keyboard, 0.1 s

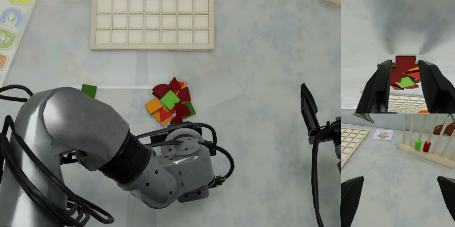R 241 576 117, -16 32 94, 99 1 17, 82. L 9 666 58, -9 93 35, -98 -1 -20, 29. Camera 686, 0 99 13, 100 0 0

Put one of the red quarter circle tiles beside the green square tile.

L> f1 w1
